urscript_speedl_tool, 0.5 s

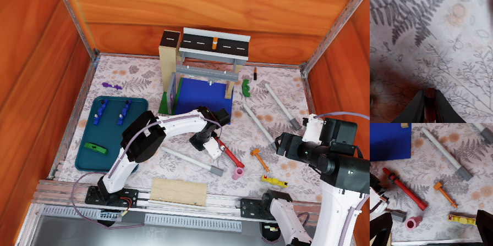R 341 648 271, -5 81 58, 97 18 -17, 84. L 92 923 377, 4 100 0, -75 3 -66, 12. Camera 940, 1 88 47, 100 -2 0

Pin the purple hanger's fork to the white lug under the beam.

speedl(in_tool([0.000, -0.001, 0.000, 0.00, 0.02, 0.01]), a=5) # right
rq_move(92) # right
speedl(in_tool([0.003, -0.013, -0.019, 0.06, 0.02, 0.01]), a=5) # left
rq_move(160) # left
